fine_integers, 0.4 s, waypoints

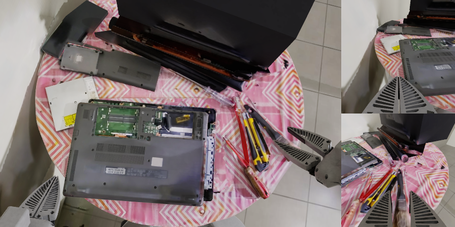R 484 -263 49, 61 43 -67, 57 -82 0, 47. L 428 334 38, 72 -18 -66, -24 -97 0, 0. Base. Camera 382 107 770, 26 -10 -96, -10 -99 7
48405,-26274,4937,-25438,-7908,-11323,4657,42812,33444,3820,27548,-3385,12367,0,0,0,0

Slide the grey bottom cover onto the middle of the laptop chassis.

48406,-26275,4939,-25438,-7906,-11324,4665,43590,31559,3501,27578,-3361,12368,47,-10,16,1
